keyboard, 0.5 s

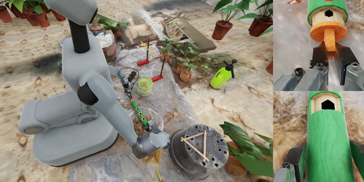R 91 1121 436, -34 68 64, 88 0 47, 52. L -57 1127 715, 34 67 -66, -88 -1 -47, 10. Camera 1149, 0 80 60, 100 0 0

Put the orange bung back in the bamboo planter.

R> d1 s1 x41 L> d9 r1 s17 x10
